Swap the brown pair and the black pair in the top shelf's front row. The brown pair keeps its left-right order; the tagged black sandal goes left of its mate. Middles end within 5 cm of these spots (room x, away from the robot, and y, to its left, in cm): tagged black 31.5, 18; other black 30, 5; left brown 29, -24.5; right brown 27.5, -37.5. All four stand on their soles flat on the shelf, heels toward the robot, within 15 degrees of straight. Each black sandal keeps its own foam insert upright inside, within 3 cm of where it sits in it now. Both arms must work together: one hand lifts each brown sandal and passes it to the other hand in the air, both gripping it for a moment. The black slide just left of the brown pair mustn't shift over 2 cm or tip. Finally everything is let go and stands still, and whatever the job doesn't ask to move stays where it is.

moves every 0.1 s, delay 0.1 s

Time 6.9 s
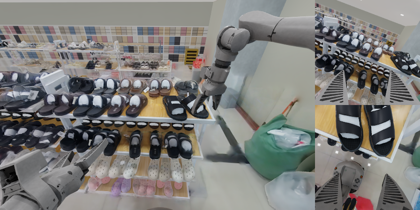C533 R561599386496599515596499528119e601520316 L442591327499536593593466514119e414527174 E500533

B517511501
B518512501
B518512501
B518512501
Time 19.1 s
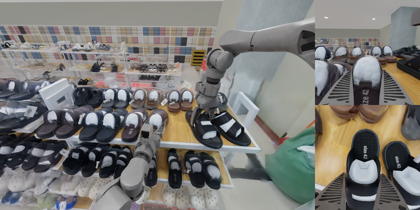C533 R560611383500600507596498527095e595511318 L500607382518513598598500482080e421594237 E500533

R501481498 L496471488506499499490
R501479498e495480500 L498466492507500499490
R501478498e494478499 L498463496507500499490
R497482501 L498476499504500499490
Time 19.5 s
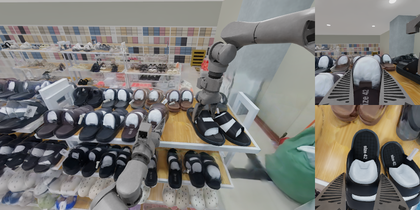C533 R561604383500600507596498526095e594506317 L499595378518504598598500482080e419593234 E500533

R498492500 L497491500
R500499497 L498499500
R500500497
R500500497
R500500497
R500500498
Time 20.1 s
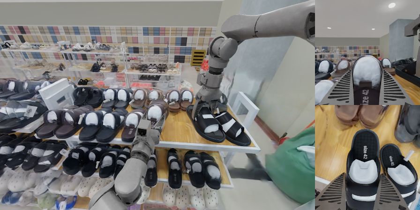C533 R560601383500600507596498527095e593503317 L499590378518502598598500482080e419592234 E500533

hold
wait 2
L499490500502500500490
L499480500504500499490
L489470500505500499490
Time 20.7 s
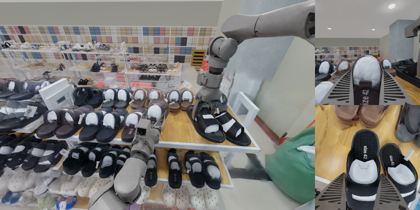C533 R560601383500600507596498527095e593503317 L499589378518501598598500482080e418592234 E500533

L480464499505501499490
L471468496503502499490
L465474495501503499490
L463478495500504500490
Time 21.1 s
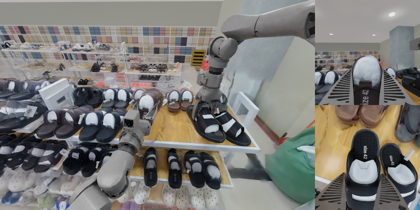C533 R560601383500600507596498527095e593503317 L487574378518494598598500482080e411587231 E500533

L464479494500504500490
L465478493500503500490
L465478494500503499490
L471483495499503499490
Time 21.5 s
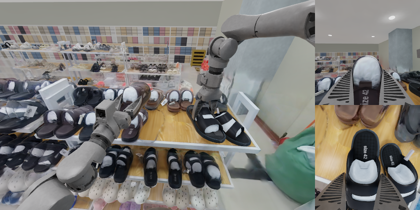C533 R560601383500600507596498527095e593503317 L470564376522493597598500478079e400577223 E500533

L476487495
L489495497
L499501498
L502502499
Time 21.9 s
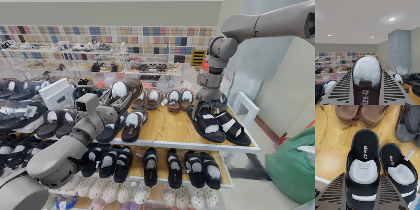C533 R560601383500600507596498527095e593503317 L462559375523494597597500477079e397571218 E500533

hold
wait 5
R497501499500496500490
R494501499500493500490
R491503497499488500490
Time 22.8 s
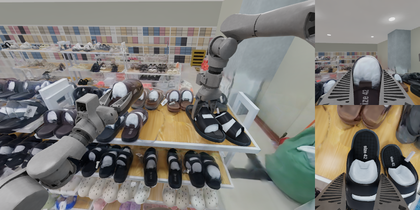C533 R559601383500600507595498530095e592503318 L462559375524494597597499476079e396571218 E500533

R490505496499484499490
R491504496499489499490
R489501496499488500490
R491501498500484499490e494493501
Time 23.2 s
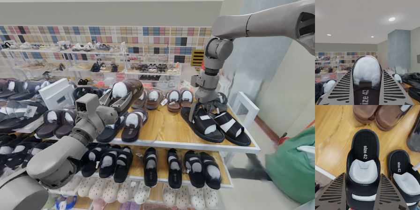C533 R555602382498600505589499546095e589504319 L462559375524494597597499476079e396571218 E500533

R491500498500489500490
R490500501501490500490
R490499503502488500490
R486500500501485501490e496484497
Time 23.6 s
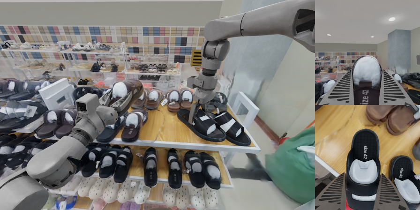C533 R552603380498600504579499561095e588502319 L462559375524494597597499476079e397571218 E500533

R486500500501484501490e494478497
R483494504503482500490
R482495503502482500490
R487498501501484500490
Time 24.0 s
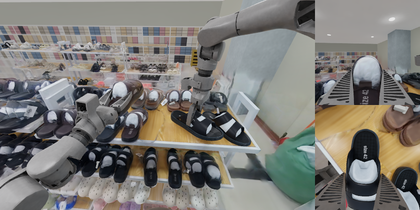C533 R547603379497600504564499577095e586496318 L462559375524494597597499476079e397571218 E500533

R489499501501486500490e494486497
R487499501501484500490e494485497
R483496502502481500490
R484498501502483501490
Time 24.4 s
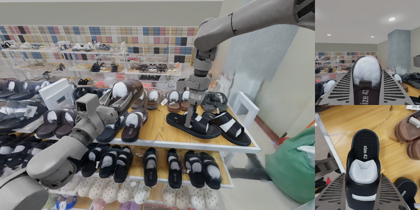C533 R543603378496600503546499589095e584492317 L462559375524494597597499476079e397571218 E500533

R488499500501485500490
R488499500501484500490
R487499501501483500490
R487499500501483500490
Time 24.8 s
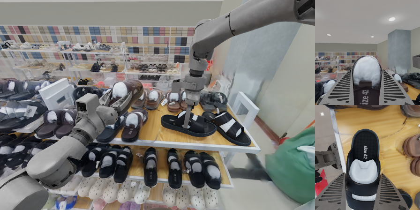C533 R538603377495600502526499597095e583490317 L462559375524494597597499476079e397571218 E500533

R486499500501482500490
R487499500500484501490
R489499500500486501490
R489499501501484500490
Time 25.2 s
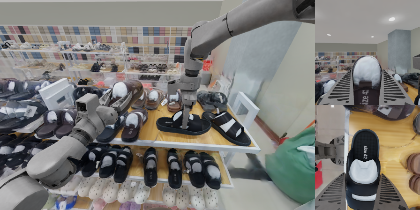C533 R533603377494600501504499600095e582489317 L462559375524494597597499476079e397571218 E500533

R487500501501481500490
R487500500501482500490
R489500500500485500490
R489500500500485500490
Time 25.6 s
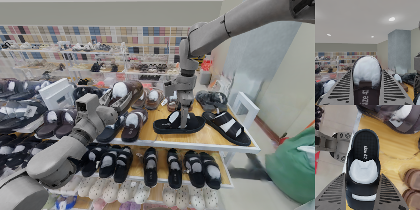C533 R528602377494600500481499598095e581489317 L462559375524494597597499476079e397571218 E500533

R488501501501484500490
R488501500500482500490
R488501501500482500490
R488501501500484500490
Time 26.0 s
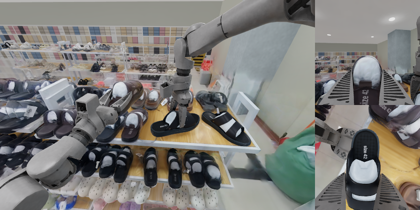C533 R524602378495600499460498592095e579489318 L462559375524494597597499476079e397571218 E500533

R489502500500486500490
R487501501500484501490
R486501501500481501490e489501503
R487501501500483500490e487500502
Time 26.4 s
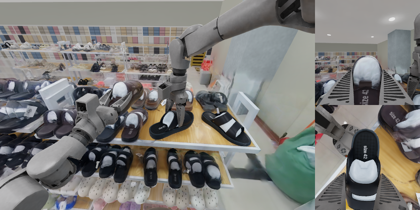C533 R521602378495600498444499583095e577491319 L462559375524494597597499476079e397571218 E500533

R488499502500485500490
R489500502500484500490
R488502501500483500490
R487504501500482500490
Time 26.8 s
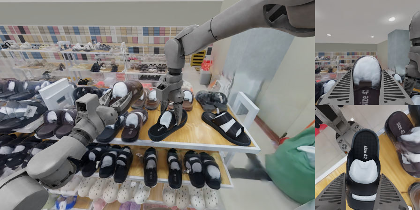C533 R516602379496600497425499566095e573493320 L462559375524494597597499476079e397571218 E500533

R488505501500483500490
R489506501500484500490e486507503
R490507501500485500490e485507503
R487507501499483501490
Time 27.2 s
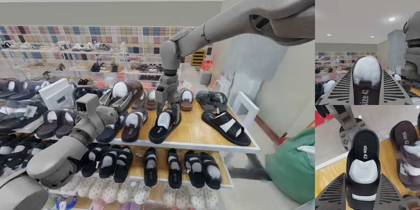C533 R512604381497600497413499548095e568497322 L462559375524494597597499476079e396571218 E500533

R487509502499481500490
R492508500500488500490
R491509499500488500490e487511502
R491510501500484500490
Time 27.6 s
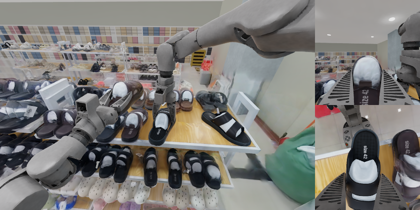C533 R508606382497600496405498530094e563504323 L462559375524494597597499476079e396571218 E500533

R492508500499489500490
R495509498499493500490
R495510498500493500490e490511500
R496511498500495500490
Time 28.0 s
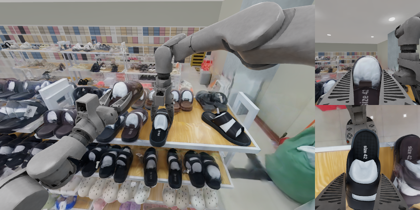C533 R505609383498600495402498518094e559510324 L462559375524494597597499476079e396571218 E500533

R499511499499497500490
R501508499499498500526
R501504497500499500526e498499500
R500501498500499500523e499495499
